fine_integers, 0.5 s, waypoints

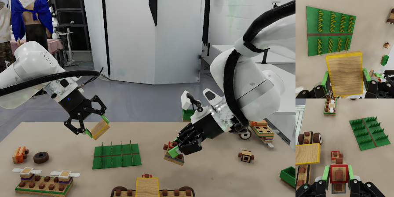R 454 -105 133, 5 77 -64, 99 -10 -4, 32. L 559 135 145, 0 -61 -79, 37 -73 57, 64. Camera -138 -20 528, 93 -1 -36, -1 -100 0
45363,-10488,13267,-17985,-15907,-8071,3170,55928,13519,14467,24420,4682,-1552,6369

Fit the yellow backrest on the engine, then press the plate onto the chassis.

46905,-992,16798,-15895,-15795,-9194,35,47537,4450,20452,21082,184,-14,2334
